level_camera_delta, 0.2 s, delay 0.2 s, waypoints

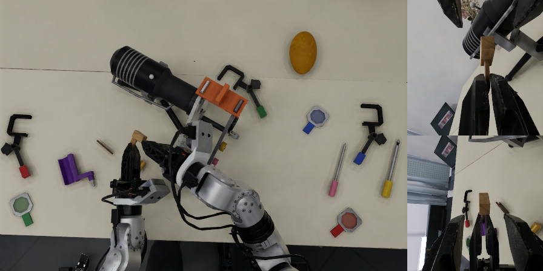R -97 679 154, -72 41 56, 54 84 8, 35. L -144 711 154, 1 -8 100, 55 84 6, 3. Camera 840, 0 97 25, 100 0 0

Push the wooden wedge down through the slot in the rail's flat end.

R496503503500500500499 L501498499499501499497
